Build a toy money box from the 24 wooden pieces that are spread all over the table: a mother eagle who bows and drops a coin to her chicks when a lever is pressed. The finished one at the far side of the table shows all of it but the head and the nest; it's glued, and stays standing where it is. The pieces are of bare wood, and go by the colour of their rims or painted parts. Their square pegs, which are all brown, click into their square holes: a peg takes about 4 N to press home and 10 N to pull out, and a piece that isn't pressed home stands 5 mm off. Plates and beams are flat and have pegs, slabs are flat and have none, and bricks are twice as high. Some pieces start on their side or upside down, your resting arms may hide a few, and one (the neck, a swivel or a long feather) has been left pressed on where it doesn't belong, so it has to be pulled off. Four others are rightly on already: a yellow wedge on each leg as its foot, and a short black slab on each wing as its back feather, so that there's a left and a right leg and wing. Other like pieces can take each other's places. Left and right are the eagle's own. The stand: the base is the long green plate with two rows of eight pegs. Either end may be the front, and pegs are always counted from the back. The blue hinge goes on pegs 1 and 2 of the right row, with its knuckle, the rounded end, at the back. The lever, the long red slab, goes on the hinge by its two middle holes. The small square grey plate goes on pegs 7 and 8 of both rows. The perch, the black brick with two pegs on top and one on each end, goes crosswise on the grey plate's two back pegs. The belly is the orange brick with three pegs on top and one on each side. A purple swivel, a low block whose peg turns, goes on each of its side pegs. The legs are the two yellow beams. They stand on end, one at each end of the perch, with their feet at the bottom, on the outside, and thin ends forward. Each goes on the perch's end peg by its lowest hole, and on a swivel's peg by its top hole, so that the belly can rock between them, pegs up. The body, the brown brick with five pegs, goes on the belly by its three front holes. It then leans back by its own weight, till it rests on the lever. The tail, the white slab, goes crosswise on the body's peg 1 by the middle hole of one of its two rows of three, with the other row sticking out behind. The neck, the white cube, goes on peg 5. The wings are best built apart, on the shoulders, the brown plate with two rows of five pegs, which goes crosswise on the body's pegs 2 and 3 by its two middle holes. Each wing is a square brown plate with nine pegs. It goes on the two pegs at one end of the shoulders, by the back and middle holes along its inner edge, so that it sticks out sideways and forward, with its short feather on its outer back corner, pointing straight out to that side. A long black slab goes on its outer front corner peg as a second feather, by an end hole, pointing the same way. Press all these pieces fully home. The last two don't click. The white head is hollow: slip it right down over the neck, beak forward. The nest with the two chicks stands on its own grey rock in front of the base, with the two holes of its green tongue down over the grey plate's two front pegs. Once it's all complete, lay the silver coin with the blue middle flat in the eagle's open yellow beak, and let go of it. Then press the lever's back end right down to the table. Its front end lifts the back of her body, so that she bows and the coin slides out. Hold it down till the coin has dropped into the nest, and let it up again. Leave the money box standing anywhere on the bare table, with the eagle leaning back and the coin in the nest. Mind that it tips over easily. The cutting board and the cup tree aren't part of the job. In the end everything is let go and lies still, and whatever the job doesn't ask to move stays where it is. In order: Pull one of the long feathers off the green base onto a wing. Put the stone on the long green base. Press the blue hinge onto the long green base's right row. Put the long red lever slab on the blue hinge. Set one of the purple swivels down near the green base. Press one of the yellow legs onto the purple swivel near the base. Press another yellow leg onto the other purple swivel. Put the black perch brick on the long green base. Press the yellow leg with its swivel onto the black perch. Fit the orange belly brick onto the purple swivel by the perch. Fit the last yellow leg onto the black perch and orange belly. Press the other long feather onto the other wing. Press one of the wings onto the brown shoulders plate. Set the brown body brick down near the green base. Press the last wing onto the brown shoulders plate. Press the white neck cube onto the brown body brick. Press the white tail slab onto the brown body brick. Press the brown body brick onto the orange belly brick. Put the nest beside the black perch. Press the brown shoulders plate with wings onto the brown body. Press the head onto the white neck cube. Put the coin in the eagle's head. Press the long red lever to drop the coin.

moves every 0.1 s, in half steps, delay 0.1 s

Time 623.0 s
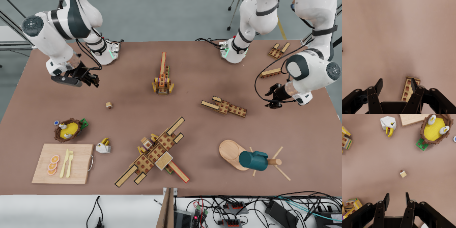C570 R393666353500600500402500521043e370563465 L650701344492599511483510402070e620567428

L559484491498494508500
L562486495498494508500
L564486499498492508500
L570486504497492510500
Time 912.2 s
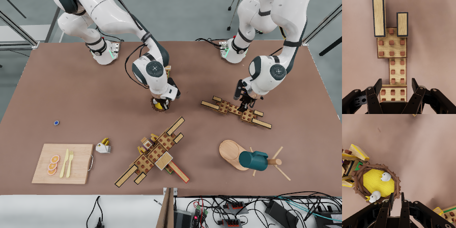C570 R487701336502600499545498411022e409588416 L612713340500600500538500593073e617568428

R498502500
hold
hold
hold
hold
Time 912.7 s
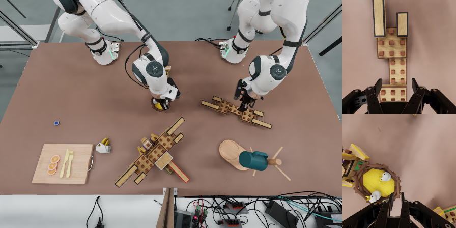C570 R487701336502600499544499410022e409588417 L612713340500600500538500593073e617568428

L500526500
L500548500
L500550500
L504558498
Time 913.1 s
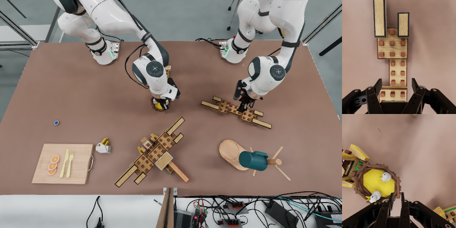C570 R487701336502600499544499410022e409588417 L612716341498600500537501593073e615569426

L506552496
L506546494
L504534492
L503526490
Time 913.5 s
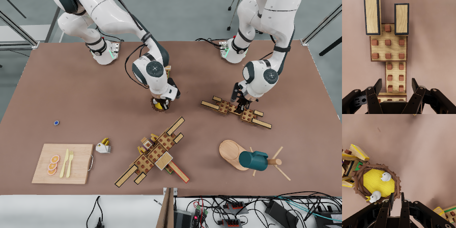C570 R487701336502600499544499410022e409588417 L612724342500600500537500593073e609572422

L501520488
L499518486
L499518484
L499518484
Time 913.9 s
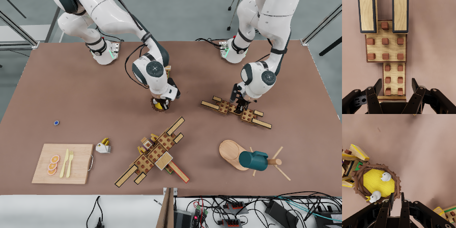C570 R487701336502600499544499410022e409588417 L612727342501600500537500593073e608574419

L499520486
L499516486
L499510486
L499506486
